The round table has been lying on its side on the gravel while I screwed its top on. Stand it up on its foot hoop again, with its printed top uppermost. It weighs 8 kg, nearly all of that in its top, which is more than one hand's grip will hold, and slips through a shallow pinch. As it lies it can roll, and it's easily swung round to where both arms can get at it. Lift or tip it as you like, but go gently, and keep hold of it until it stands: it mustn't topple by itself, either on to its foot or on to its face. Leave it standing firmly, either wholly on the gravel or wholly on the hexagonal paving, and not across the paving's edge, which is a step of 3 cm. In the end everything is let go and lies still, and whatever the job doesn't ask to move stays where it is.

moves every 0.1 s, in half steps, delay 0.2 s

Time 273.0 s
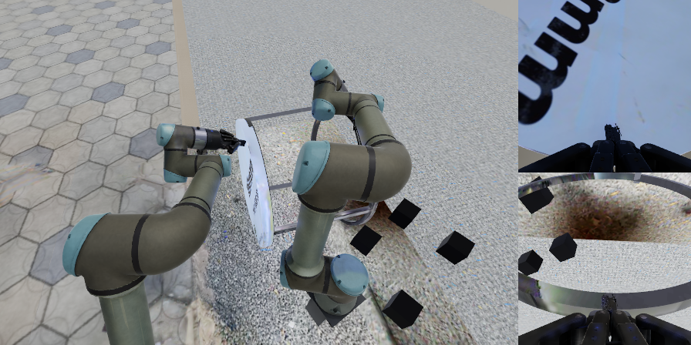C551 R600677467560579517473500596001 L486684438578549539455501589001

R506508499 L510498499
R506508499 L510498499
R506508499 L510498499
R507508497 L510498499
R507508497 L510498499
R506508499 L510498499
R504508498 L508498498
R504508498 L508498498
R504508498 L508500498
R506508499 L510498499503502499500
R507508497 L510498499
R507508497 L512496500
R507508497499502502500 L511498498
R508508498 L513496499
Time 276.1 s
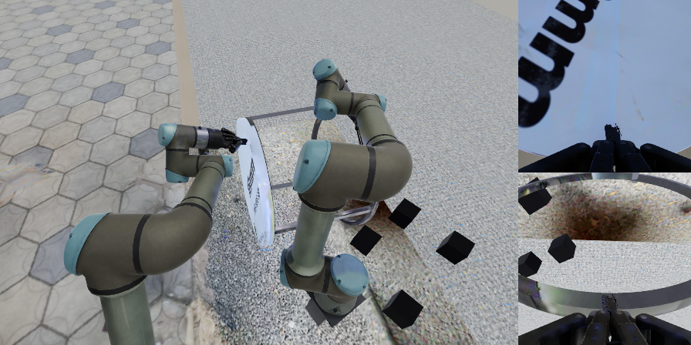C551 R602677467558579517474498597001 L488683439578548540455498589001

R506506499 L512494500
R507508500 L512494500503504499500
R507508500500502500500 L512494500
R507508500 L513494499504502498500
R508508498 L512494500
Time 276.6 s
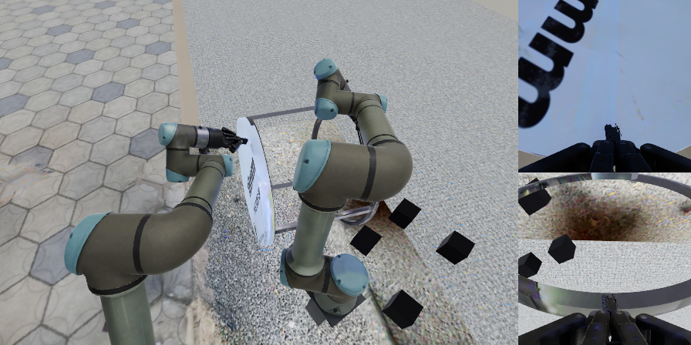C551 R602677468558579517475497597001 L488682439578547540456497590001

R500500500500500500500 L500500500500500500500
R500500500 L500500500
R497502498 L500494496
R498500496 L497498493
R495500497 L499498494
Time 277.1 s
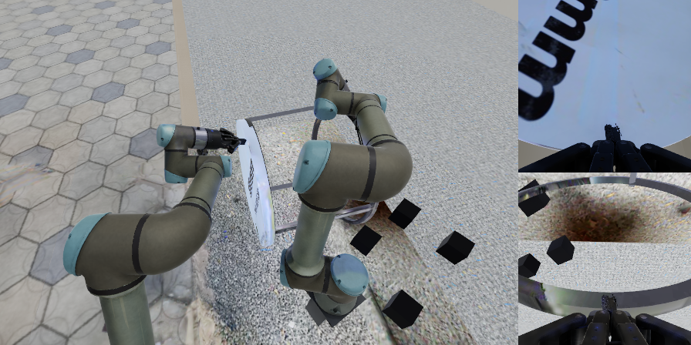C551 R601677468558580518474497597001 L486683439578548541455497589001

R497496498 L492502497
R497496501
hold
hold
hold
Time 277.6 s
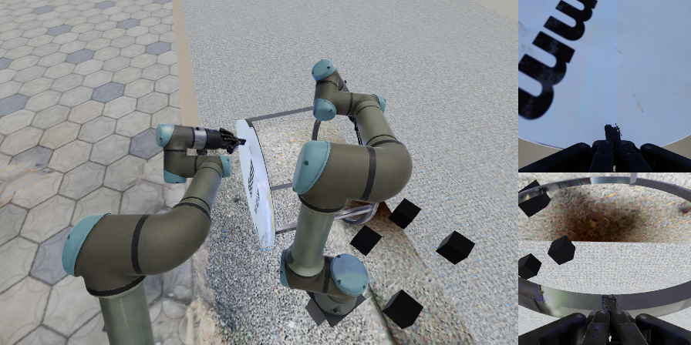C551 R600677467558579517475497597001 L486683438579547540456497590001

hold
hold
hold
hold
hold
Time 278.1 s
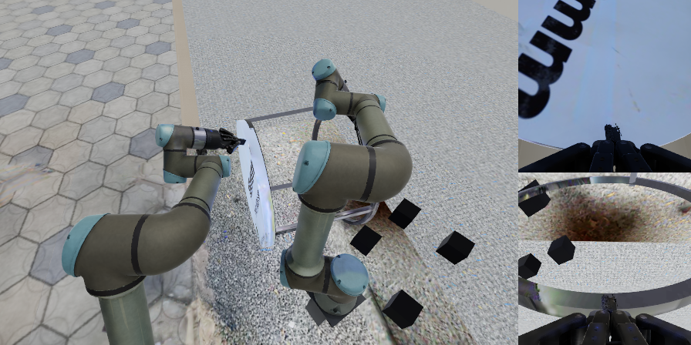C551 R600677467558579518475497597001 L485683438579547540456496590001

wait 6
R494490498499498502500 L493496496
R488480497 L484492492
R488478497 L482490491
R485480498497496501514 L482490491
R481480497497494501500 L480490490
R473478497496492502500 L477488488500498500500
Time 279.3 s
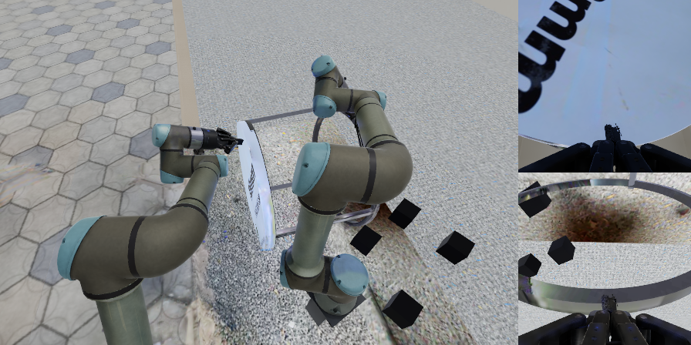C551 R598674467558580518474497596001 L483681437579547540456496590001

R475478498497492501491 L477488488
R478480498496492502490 L479490489
R475482498496492502495 L479492489
R473486497496490502505 L480492490
R469486500494490501500 L479490489
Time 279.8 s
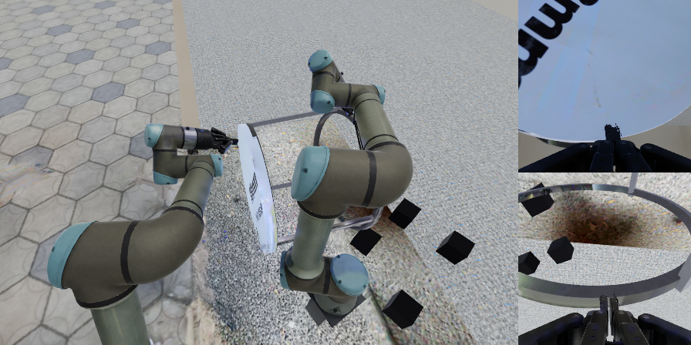C551 R592668466555581519467500594007 L477678434578547541456496590001

R471486498494488501500 L479490489500498500500
R469486500495488504500 L479490489
R471490498495488504500 L479492489
R472488499495490504500 L480492490
R472490499494490501500 L480492490499498502500
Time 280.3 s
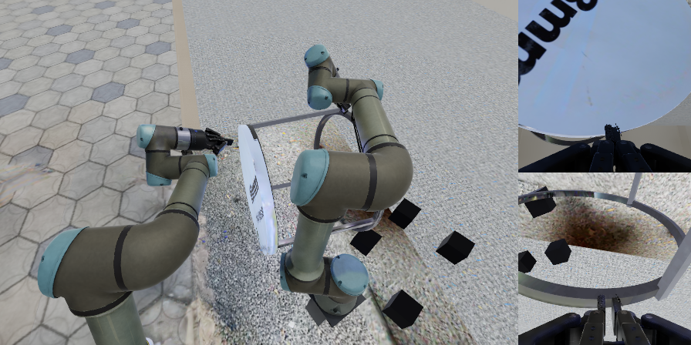C551 R586666466552583521460502591009 L473676432578547541455496589001

R469490500494488501500 L482492491
R467492500493486503500 L479492489
R467492500495486504500 L479494489500498500500
R468492501495488504500 L479492489
R469492500495488504500 L480494490
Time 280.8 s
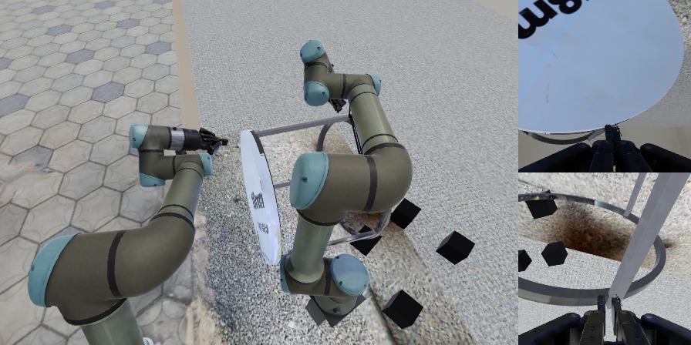C551 R579663466548585522450505587009 L468674429577548542454497589001

R468494501493488503508 L480492490500498500500
R467498500493486503508 L480494490
R466496502493486503508 L480494490499496502500
R467498500493486503500 L479494489
R466496502493486503500 L479494489
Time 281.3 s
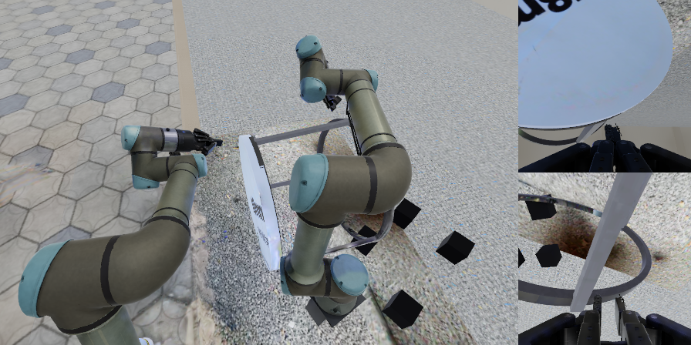C551 R571661466543587523442508581017 L463673427576548543452497588001

R470500502493488503500 L482494491
R472500503493488503500 L483494489498498499500
R470500502493488503500 L483494489
R466500502493486503500 L479494489
R466500502493486503500 L479494489500498500500
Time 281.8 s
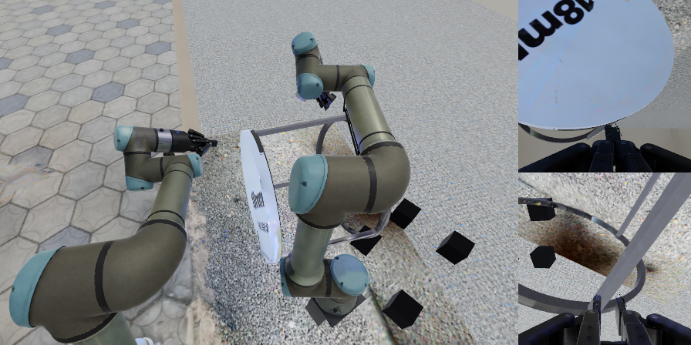C551 R564660466539589523434510574018 L459671425575549544451497587001

R467502503493486503500 L479494489
R472502503495488504500 L482494491499496502500
R472504503495488504508 L482496491
R469504504493488503508 L480496490
R466502505493486503507 L479496489500498500500
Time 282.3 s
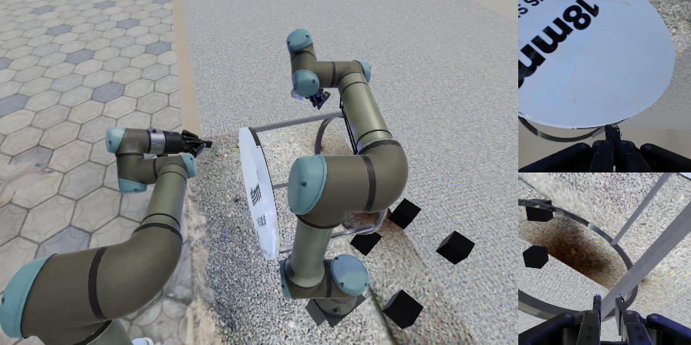C551 R557660467534591523427511567022 L455670422574549545449497586001

R466502505493486503500 L479494489
R467504503493486503500 L479494489497496501500
R470504502493488503500 L482496491
R472504503493488503504 L482496491
R469504504493488503500 L480496490500498500500
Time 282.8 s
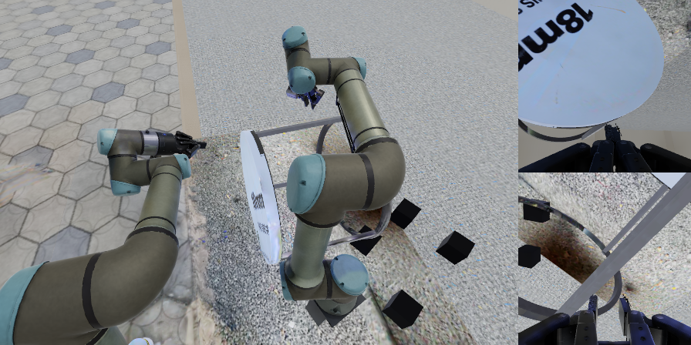C551 R551660467531593522420512559026 L450669420573550546448498585001

R466506505493486503500 L477494488
R466506505493486503500 L477494488500496500500
R466506505493486503500 L477494488
R471504505493488503500 L480494490499496502500
R471506505493488503505 L480496490
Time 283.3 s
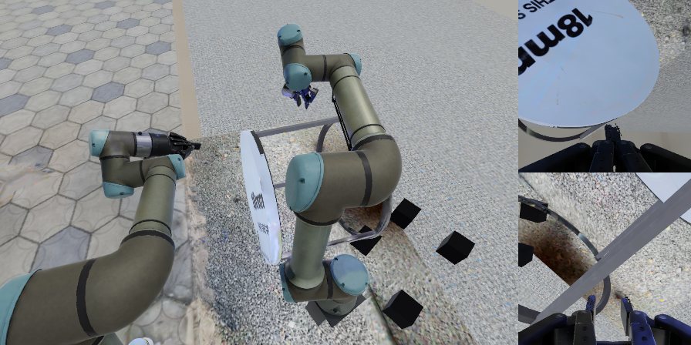C551 R544660468526594521415513550030 L445668417572550548446498584001

R471506505493488503505 L479496489499496502500
R466508505493488503500 L477496488
R466508505495488504500 L477494488497496501500
R465508506495486504500 L476496490
R468508506493486503500 L476494490499496502500
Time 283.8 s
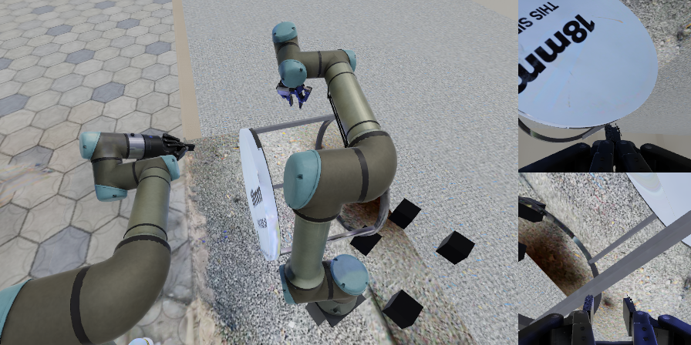C551 R537661469522596519410512542035 L441667415571551549444499583001

R470508507493488503500 L476494490
R470508507493488503500 L477492488500496500500
R467508507493488503500 L475496487500496500500
R467508507493486503500 L475494487499494502500
R468510506493488503500 L474496486
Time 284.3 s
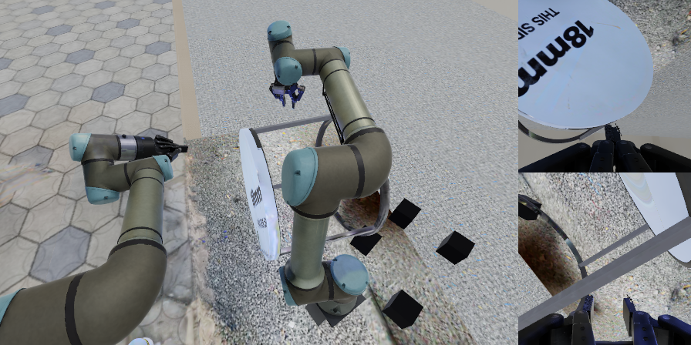C551 R529662471517597517406512531034 L435665412569552551441499581001

R468510506493488503500 L472494487497496501500
R478508505496492502500 L482498491
R478508505496492502508 L483494494
R477510507496490502508 L480494490500496500500
R469512509493488503508 L471494486
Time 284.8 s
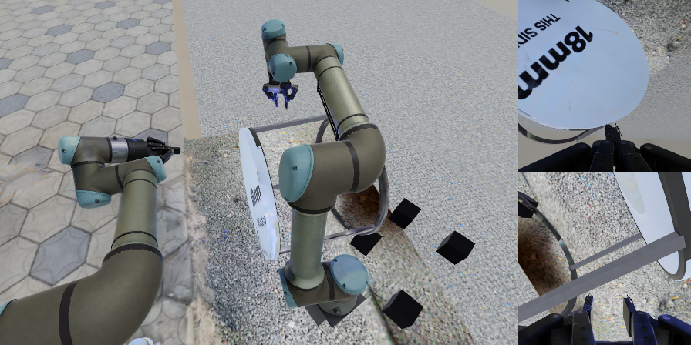C551 R524663472515598515404511524035 L430664409568553551440500580001

R469512509493488503500 L472494485499494502500
R467512507493488503500 L471496486
R467512507494488501500 L472492487499494502500
R475512506496490502500 L478496491
R477512507496490502500 L479494489499496502500
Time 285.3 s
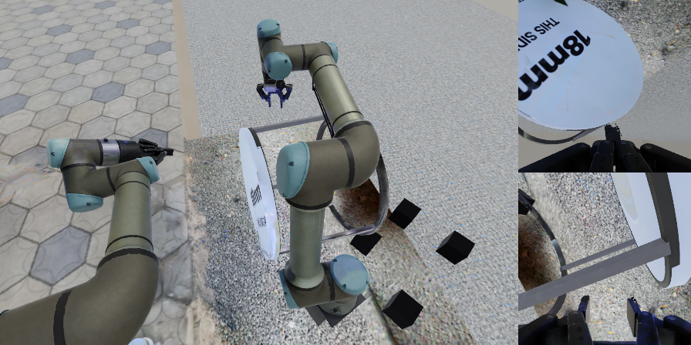C551 R516665473511599512401510514043 L424663406565554553437500578001

R477512507496490502500 L475498487499496502500
R472514511494490501500 L471494486
R470514510493490503500 L471494486499494502500
R470514510493490503500 L471496486
R471514508495490504500 L469494485497494501500
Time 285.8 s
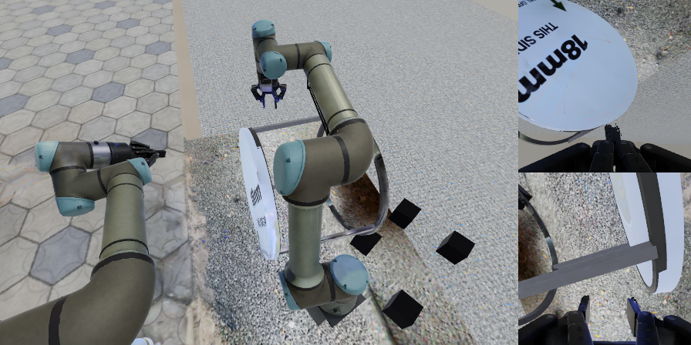C551 R511667475509599510401508507043 L418662403563555555434500576001

R473514509496490502500 L469496485
R481510507496492502500 L480494490499496502500
R481510507496492500508 L480494490501496503500
R481512507496494502508 L478496491
R476516508496492502508 L471498486497494501500
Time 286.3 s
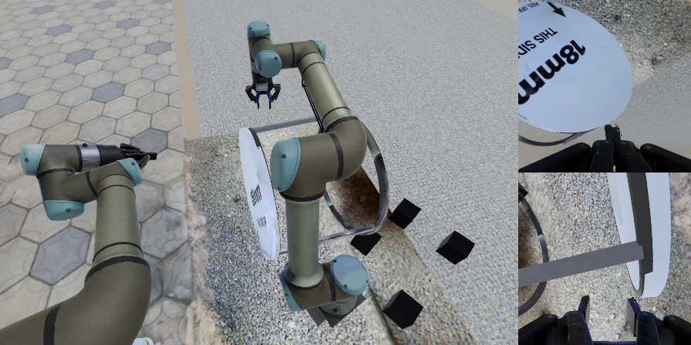C551 R505669477506600507400506499047 L412661400560556557432500573001

R476516508496492502500 L471496486
R476516511496492500500 L471496486497494501500
R476516511494492501500 L469494485499496502500
R477516509496492502500 L471494486499494502500
R482512505496494502500 L479496489
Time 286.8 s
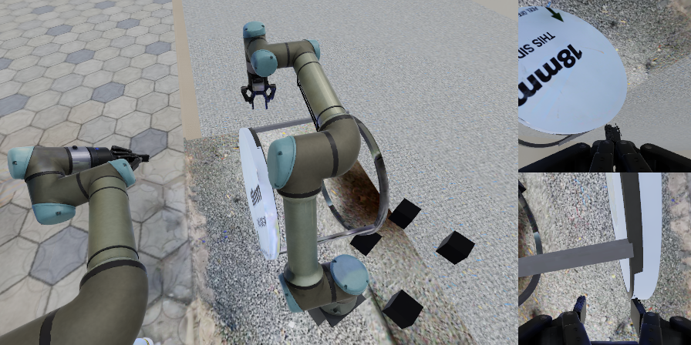C551 R500671479505600504400505493051 L406661396558557558429501570001

R484512507497494501505 L478496491500496500500
R483512508497494501505 L476496490499496502500
R480516509497494501500 L469496485499494502500
R480516509496494502500 L471496486499494502500
R480516509496494502500 L469494485499494502500
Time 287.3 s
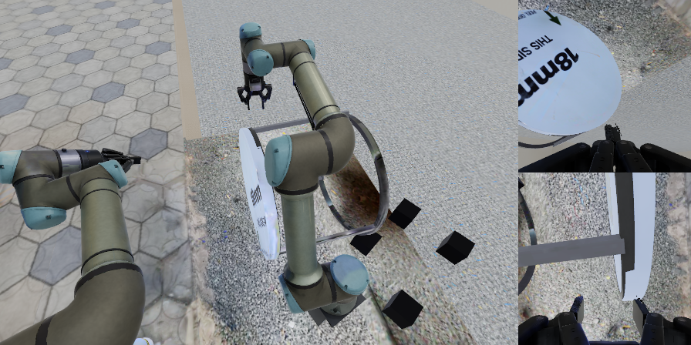C551 R496673480504600503401504488056 L400660393555558560426501567001

R480516509496494502500 L472496485
R480516509497494501500 L469494485499494502500
R486514508 L479496489
R487514509497496501500 L478496491497494501500
R489514507497496501500 L477498488
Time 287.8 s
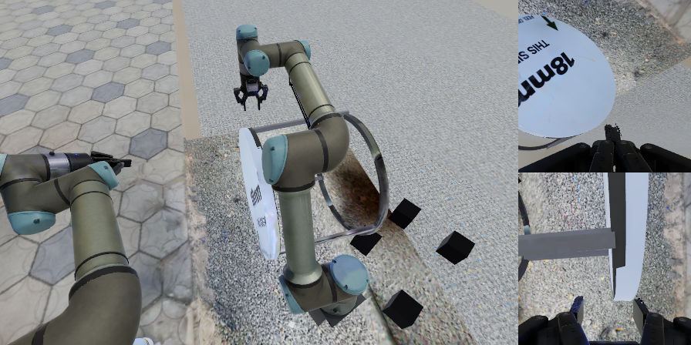C551 R492676482502600501401503484056 L394659390553559561424501564001

R485516509496494502500 L469496485497494501500
R483516508497494501500 L469496485
R485518509 L471496486499494502500
R485518509497496501500 L471494486499494502500
R486518510 L471498486499494502500
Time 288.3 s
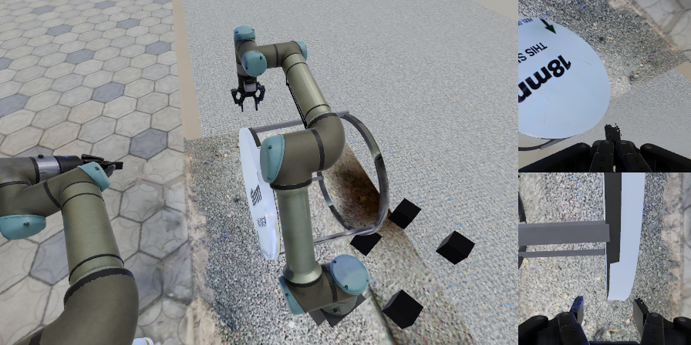C551 R489678484502600500402502481056 L389658387550560562422502562001

R489512507 L478498491
R490512505497496501508 L478498491499496502500
R491514506497496501508 L476498490
R487518509497496501508 L469498485497494501500
R487518509 L468496487499494502500
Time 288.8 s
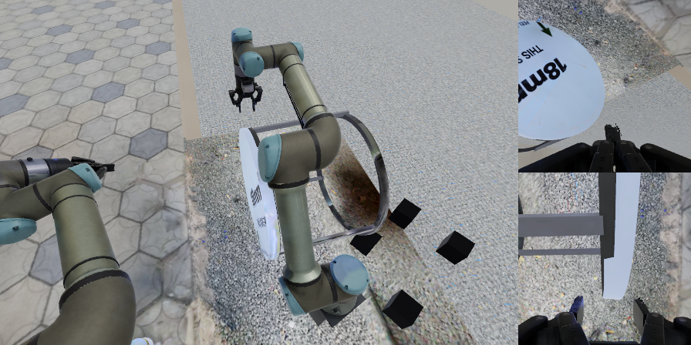C551 R486680486501600498402500478064 L383658384547561563419502559001

R487516509499496502500 L468498487497492501500
R489516510 L468498487499494502500
R489518510 L469498485497494501500
R491516506 L478500491
R492514505497498501500 L478500491497496501500
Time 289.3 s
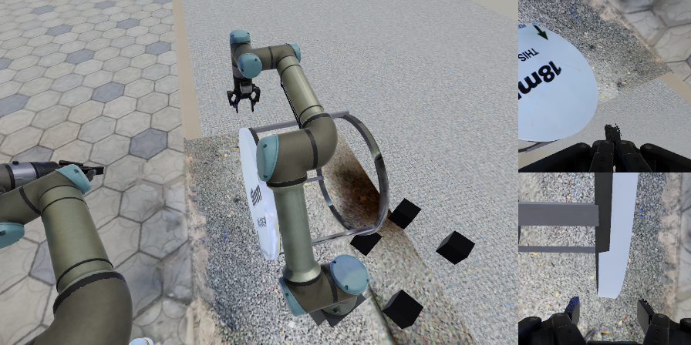C551 R484683488500600498403500476064 L377657381544562565417501555001

R493514507 L476500490499496502500
R492516509 L468500487499494502500
R493518507500498500500 L468500487499494502500
R491516506 L468500487497494501500
R491518506498496499500 L469500485497494501500
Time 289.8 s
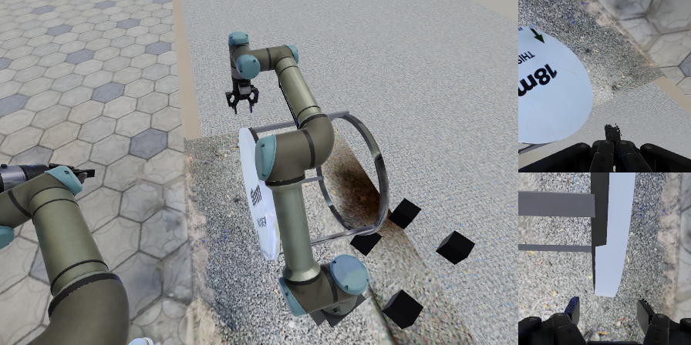C551 R482685489500600497403499475064 L371656378541563566414501552001

R492518509 L468500487497494501500
R494514506 L478500491
R496514507499500502508 L478500491499496502500
R495514504499500502508 L474500488499494502500
R496518507499498502508 L466500486498494503500
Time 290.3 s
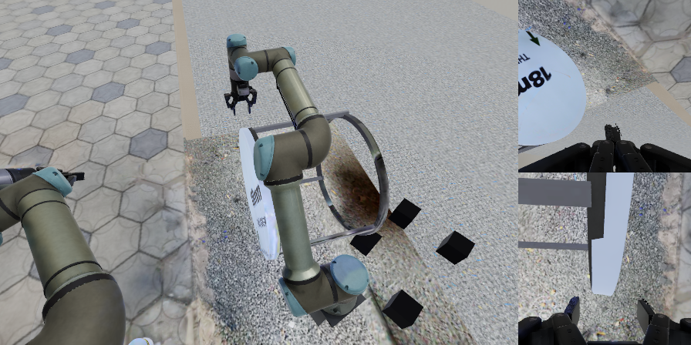C551 R481688490500600497403499474064 L365656375538565566413502549001

R496518507 L468498487497494501500
R496520507 L468500487497494501500
R495518508 L469500485497494501500
R493516507 L468500487499494502500
R494514506 L478500491
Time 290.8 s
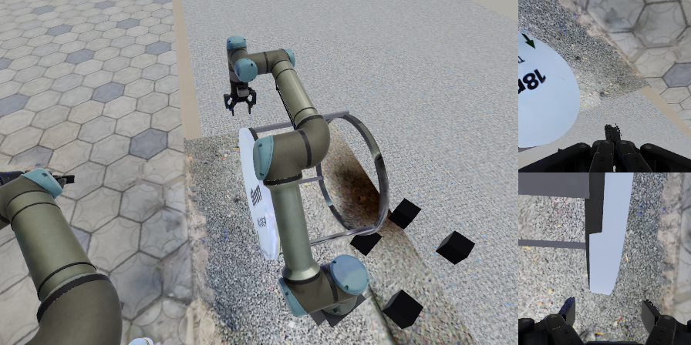C551 R480691492500600496404499473072 L358655371533566567410501544001

R495514504 L478502491499494502500
R497514505 L476500490497494501500
R497516505 L468500487497494501500
R497518505 L466498486497494501500
R497518505 L466502486499494502500
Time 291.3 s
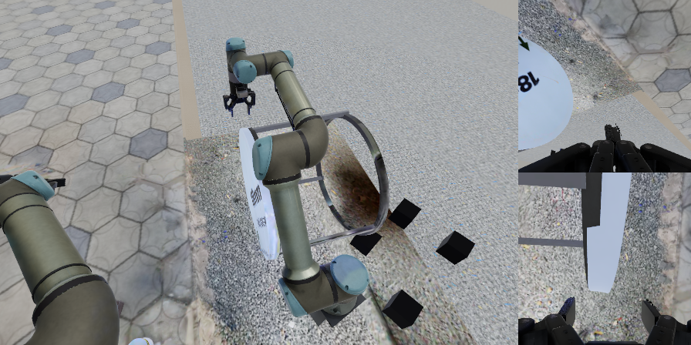C551 R479693493500600496404499473072 L353655368531567567408501540001

R497520505 L469500485497494501500
R497518505 L471500486499494502500
R498516503 L478500491
R498514503497498501509 L479502492499496502500
R499512502497498501509 L481502493497496501500
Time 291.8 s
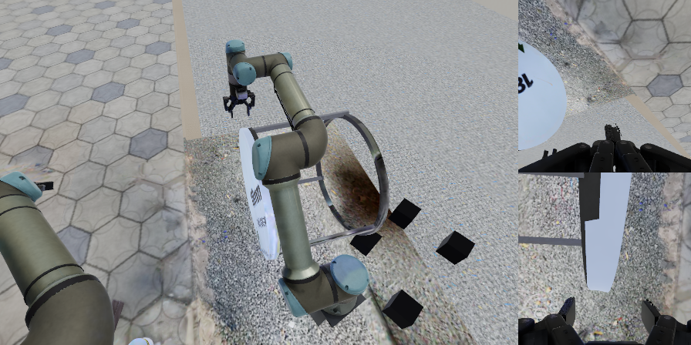C551 R478695494500600496404499473072 L347655365527568568407500536001

R501512503498498499508 L478502491
R501512503 L479502492497496501500
R501512503 L481502493
R499514502 L484500495499496502500
R501512503 L486502496
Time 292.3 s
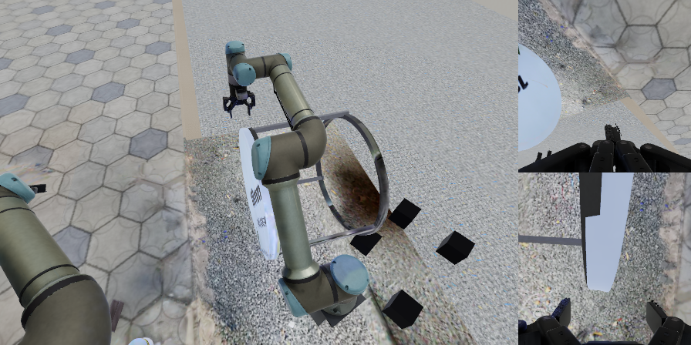C551 R478696495500600496404499472081 L343655362525569568406500534001

R501512503 L486502496
R501510503 L489502495498498499500
R499508502 L489502495
R500508500 L492502497
R502508501 L491502499
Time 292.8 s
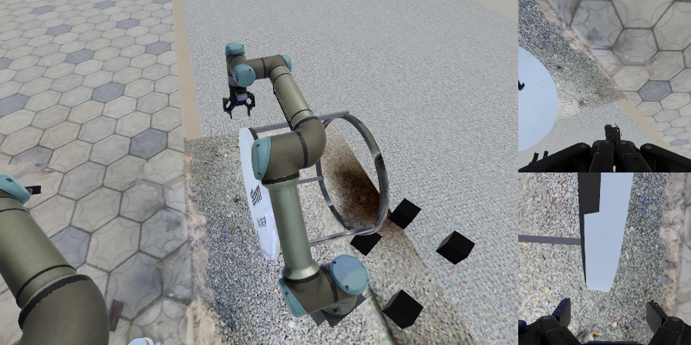C551 R478697495500600496404499472081 L340654361523570568405501532001

R502508501 L493502500500498500500
R502506501 L491502499
R500508500 L492502497
R500508500 L492500497
R502508501 L494502498499498502500
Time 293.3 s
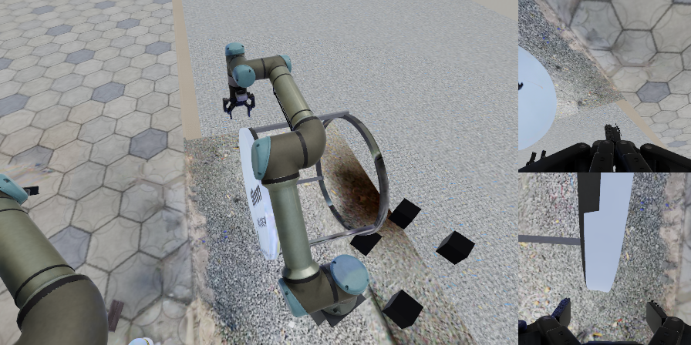C551 R478698495500600496404499472081 L339654360523570568405501531001

R502506501 L493502500
R502506501 L494502498
R500506500 L494500498
R500506500 L494500498
R499504502 L493500500
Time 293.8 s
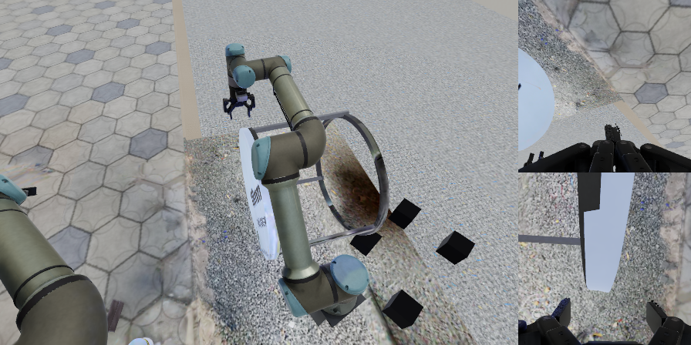C551 R478699495500600496404499472081 L338654360522570568405500530001

L494502498500498500500
R499502502 L492502497
L494502498
L496500500
hold
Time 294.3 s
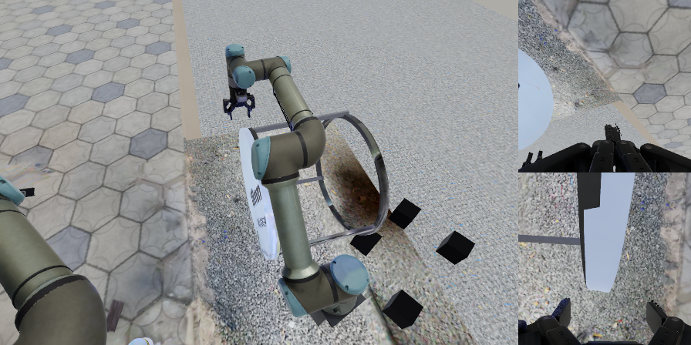C551 R478699495500600496404499472081 L337654359521570568404500529001

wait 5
R505500489
R508500479497500501500
R512498470
R511494471497500501500
R513496468496500500500
R509496475
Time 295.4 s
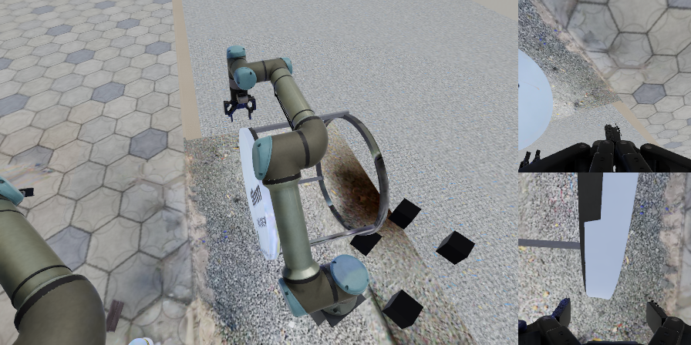C551 R479700491500600494404498472081 L336655359521570568404500529001

R510500473
R510502473498500499500
R512504470
R510502476498500499500
R508506479
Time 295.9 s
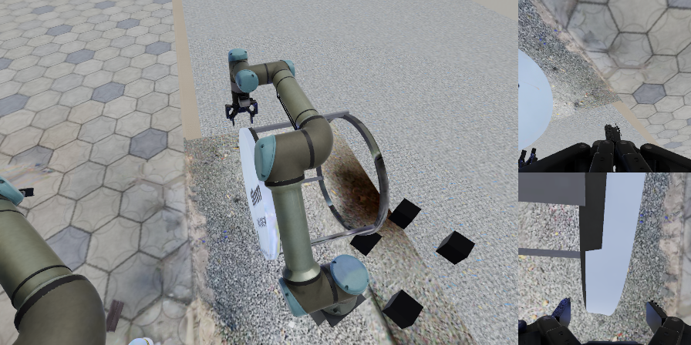C551 R482701485501600491404498472081 L336655359521570568404500529001

R506508483497500501500
R506510483
R507508485
R506506487
R505504489
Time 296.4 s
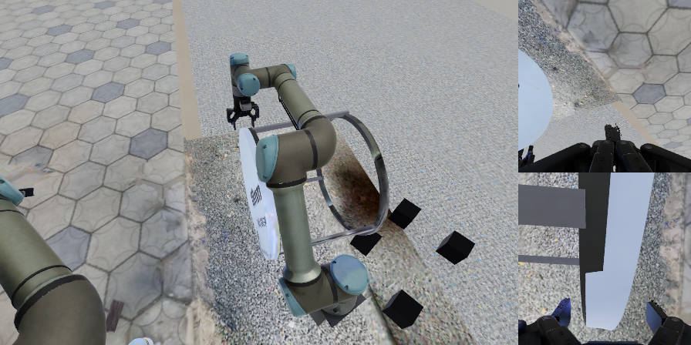C551 R483703481501599489404498472081 L336655359521570568404500529001

R504502490
R503504492498500499495
R503506495498500499495
R502508497498500499495
R500510496
